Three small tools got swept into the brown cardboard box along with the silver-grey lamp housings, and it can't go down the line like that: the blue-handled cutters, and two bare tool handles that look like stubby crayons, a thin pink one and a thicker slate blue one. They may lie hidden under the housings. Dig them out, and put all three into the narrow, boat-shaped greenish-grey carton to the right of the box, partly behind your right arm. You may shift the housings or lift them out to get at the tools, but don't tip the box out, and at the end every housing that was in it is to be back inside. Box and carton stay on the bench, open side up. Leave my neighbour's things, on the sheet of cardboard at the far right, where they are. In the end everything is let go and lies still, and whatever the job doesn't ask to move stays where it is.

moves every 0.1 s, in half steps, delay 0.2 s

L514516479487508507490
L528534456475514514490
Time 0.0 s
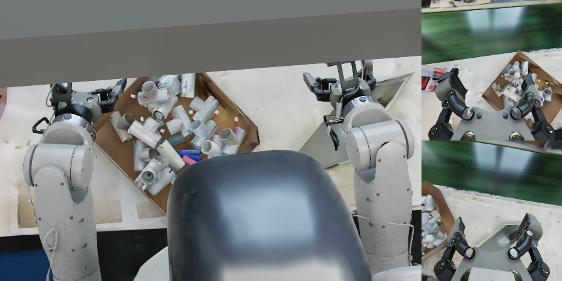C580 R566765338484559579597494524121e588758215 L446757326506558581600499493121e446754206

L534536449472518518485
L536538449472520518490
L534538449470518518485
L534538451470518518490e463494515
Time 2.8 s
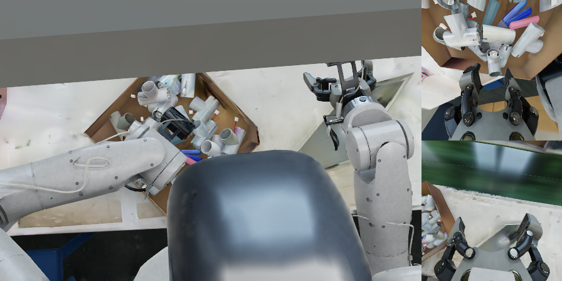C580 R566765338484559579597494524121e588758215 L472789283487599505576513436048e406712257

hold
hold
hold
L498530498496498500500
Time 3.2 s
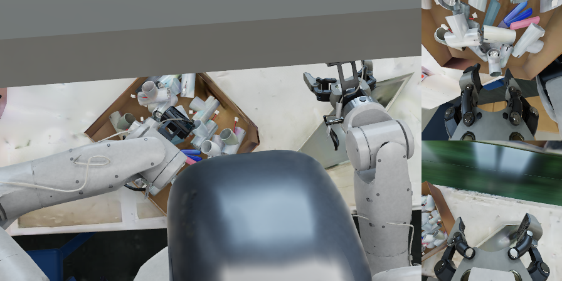C580 R566765338484559579597494524121e588758215 L471789284487599506576514436048e407711258

L494560500494494501500
L493556493492494501500
L497538492e509492513
L496528498e507484517
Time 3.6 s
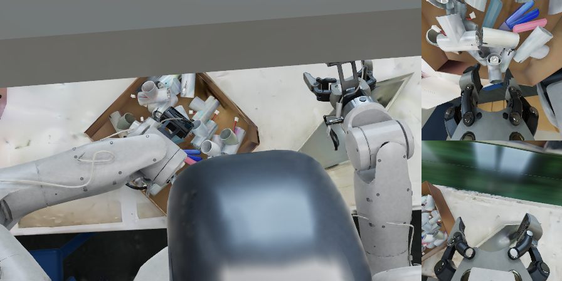C580 R566765338484559579597494524121e588758215 L471797284487599502577512438048e408713258

L492516503
L496510502
L500504500500500500470
L500502498500500500470e503490508
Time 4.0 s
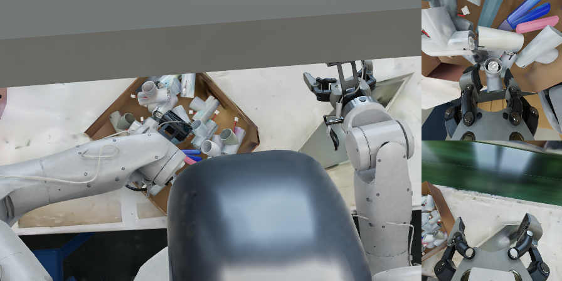C580 R566765338484559579597494524121e588758215 L470801283487599502578511438048e409712259

L500500498500500500482e503490508
L500500498500502502485
L500502498500500500485
L500502498500500500485
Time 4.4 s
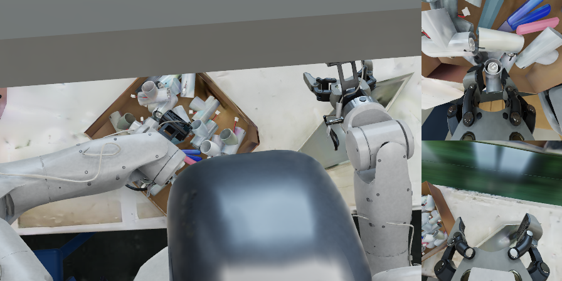C580 R566765338484559579597494524121e588758215 L470801283487599502578512438034e409711260

L500490498
L500478500
L498448502
L498424504
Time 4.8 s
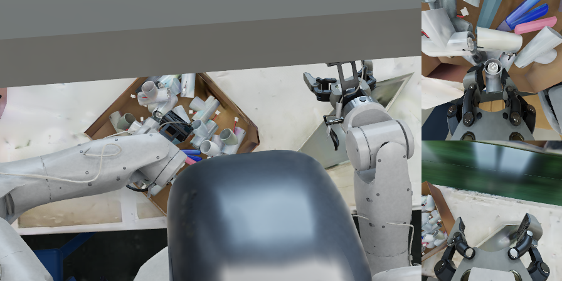C580 R566765338484559579597494524121e588758215 L471799283487599502577511438034e409709261

L500448506e491458513
L499482508e499472512
L496498504
hold
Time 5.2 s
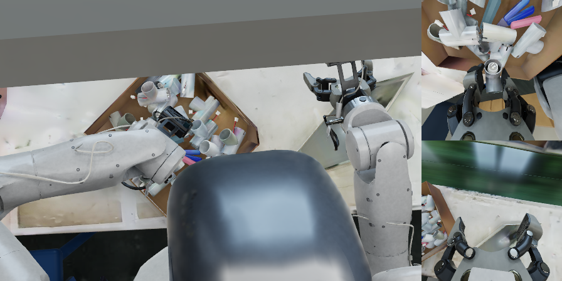C580 R566765338484559579597494524121e588758215 L471790283487599501578511438034e407705262

hold
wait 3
L522494480501504488490
L545488460500508476490
L535490463498506482490
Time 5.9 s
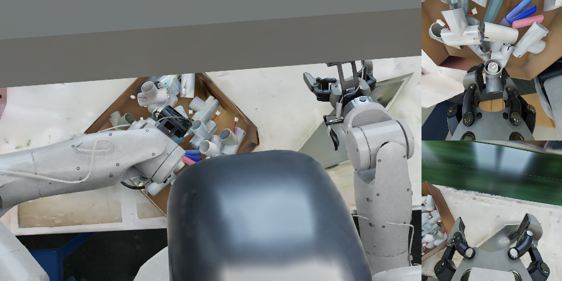C580 R566765338484559579597494524121e588758215 L472789283490599503577510437034e407704261

L535498463499506482490
L548504456500510476490e487508483
L538504457498508482490e491506487
L525524470499504488490
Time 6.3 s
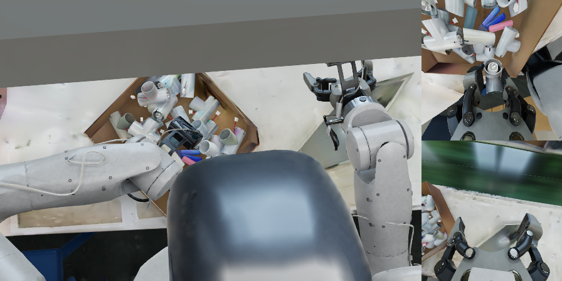C580 R566765338484559579597494524121e588758215 L481789275507600503574497433034e404706258

L524544474501504488490
L510562479499504494490
L501570488
L499552494
